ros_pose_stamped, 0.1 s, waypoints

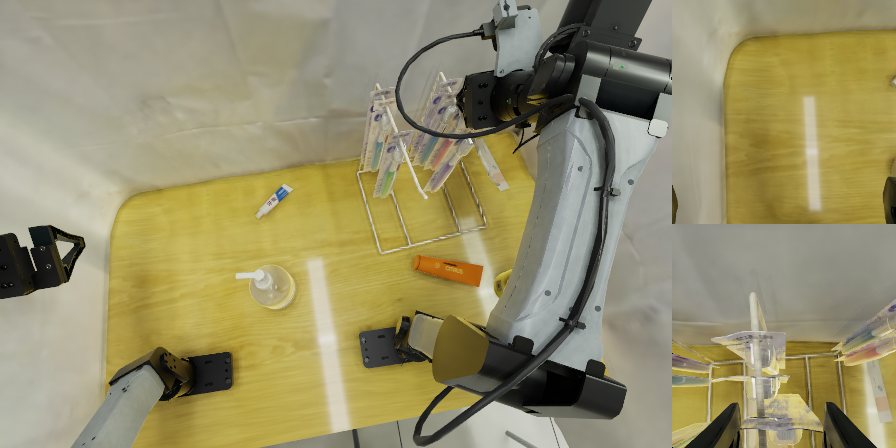R 342 -338 323, 65 3 -76, 6 -100 1, 41. L 191 279 327, 50 3 -86, 3 -100 -2, 98. Camera 39 -88 723, 32 -4 -95, -14 -99 -1
right_pose: {position: {x: 0.3415, y: -0.3379, z: 0.3233}, orientation: {x: -0.938, y: -0.027, z: -0.346, w: 0.007}}
right_gripper: {position: 0.0409}
left_pose: {position: {x: 0.1907, y: 0.2791, z: 0.3269}, orientation: {x: -0.965, y: -0.010, z: -0.260, w: 0.012}}
left_gripper: {position: 0.0982}

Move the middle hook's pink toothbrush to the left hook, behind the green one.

right_pose: {position: {x: 0.3297, y: -0.3524, z: 0.3195}, orientation: {x: -0.943, y: -0.016, z: -0.332, w: 0.012}}
right_gripper: {position: 0.0376}
